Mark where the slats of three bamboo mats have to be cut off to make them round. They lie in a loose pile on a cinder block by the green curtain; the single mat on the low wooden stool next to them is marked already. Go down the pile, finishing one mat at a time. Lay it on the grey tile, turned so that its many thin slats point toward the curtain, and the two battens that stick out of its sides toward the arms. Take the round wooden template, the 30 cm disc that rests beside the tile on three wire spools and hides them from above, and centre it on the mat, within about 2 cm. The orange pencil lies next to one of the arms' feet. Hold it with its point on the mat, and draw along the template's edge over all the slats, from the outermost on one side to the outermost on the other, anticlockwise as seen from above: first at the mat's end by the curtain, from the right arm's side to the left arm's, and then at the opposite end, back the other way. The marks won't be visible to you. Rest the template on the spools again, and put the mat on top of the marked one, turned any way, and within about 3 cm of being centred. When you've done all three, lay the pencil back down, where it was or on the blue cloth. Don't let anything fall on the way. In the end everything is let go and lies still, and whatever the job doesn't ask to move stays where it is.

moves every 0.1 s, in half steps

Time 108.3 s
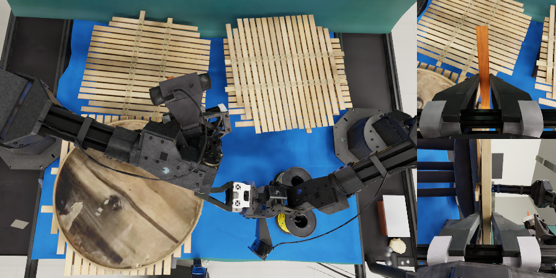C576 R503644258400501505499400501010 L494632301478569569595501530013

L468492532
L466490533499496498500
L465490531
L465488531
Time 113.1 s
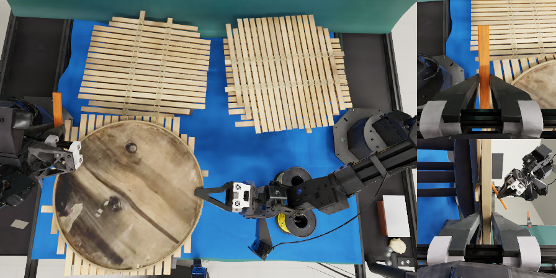C576 R503644258400501505499400500010 L434634292508566574599501488013

L503498498
L503498498
hold
hold
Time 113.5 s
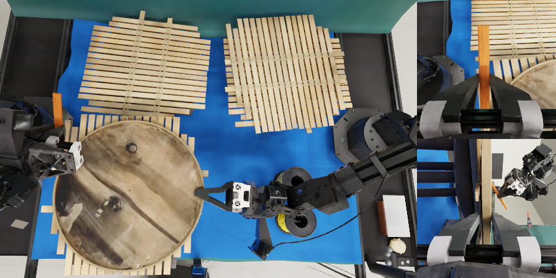C576 R503644258400501505499400500010 L435634291508566575599501488013

hold
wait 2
L496480500
L491460501
L506466491492522503500
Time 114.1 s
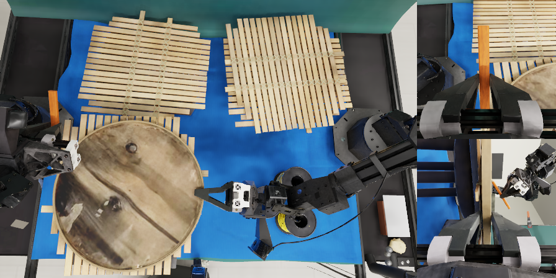C576 R503644258400501505499400500010 L434631291509566575599501488013

L521480480485546507500
L540496459481574507500
L551502442478592506500
L551496423485608502500
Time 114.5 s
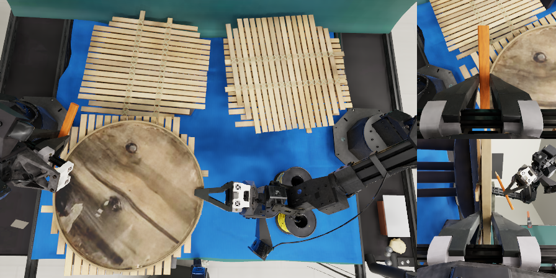C576 R503644258400501505499400500010 L441629284536574557583502445013

L545488413492616498500
L525488407497620499500
L508490406499620498500
L487504411499618506500
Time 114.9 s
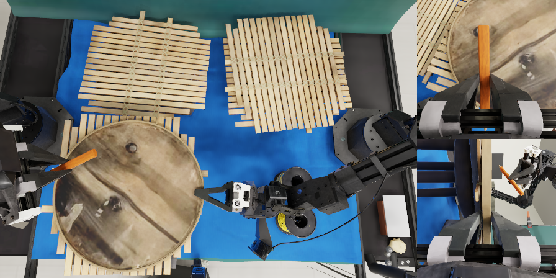C576 R503644258400501505499400500010 L446626268564575517524501403013

L475514414498616513500
L462528423498610523500
L453538428496604528500
L445548438496596535500
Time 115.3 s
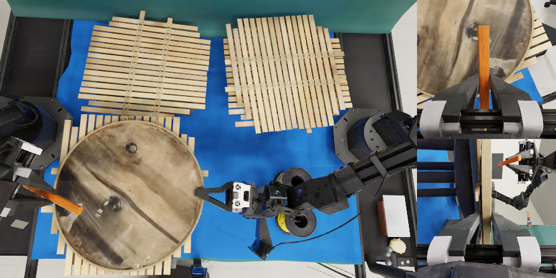C576 R503644258400501505499400500010 L439630255550583476455501411013

L436552443496590540500
L437534436483588534500
L438518426469588526500
L460478417448578504500
